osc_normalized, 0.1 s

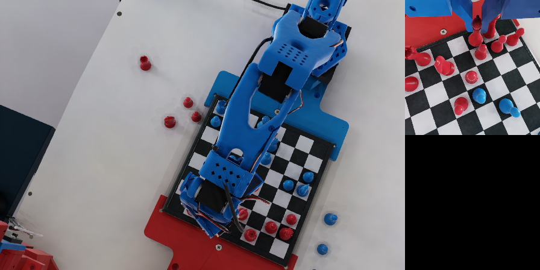R 266 -26 53, 0 1 -100, -46 -89 -1, 5. Camera 335 -12 725, -24 -10 -97, -40 92 0

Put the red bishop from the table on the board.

[0.002, 0.000, -0.004, -0.004, -0.030, 0.000, 1.00]
